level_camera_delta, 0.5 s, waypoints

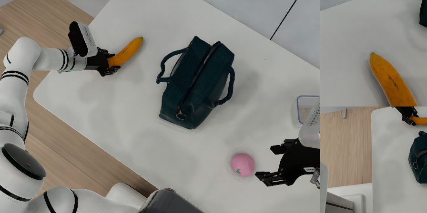R 205 644 76, -44 90 5, 57 23 79, 59. L -147 1007 431, 57 77 29, 39 6 -92, 37. Camera 1029, 0 96 27, 100 0 0

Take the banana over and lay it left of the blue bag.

R500500500500500500501 L497501498500499501522
